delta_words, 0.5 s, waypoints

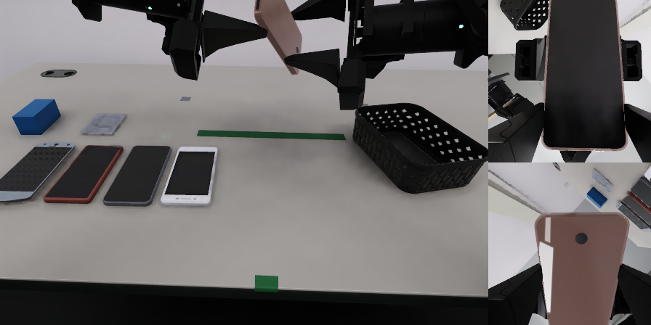R 70 99 421, -94 16 31, -12 68 -72, 66. L 20 57 390, 99 15 -3, 12 -68 72, 66. Camera 302, 0 59 81, 100 -1 0

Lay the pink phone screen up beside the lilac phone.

R up 1 tipaway 0 open 14 L right 1 tipaway 0 close 11
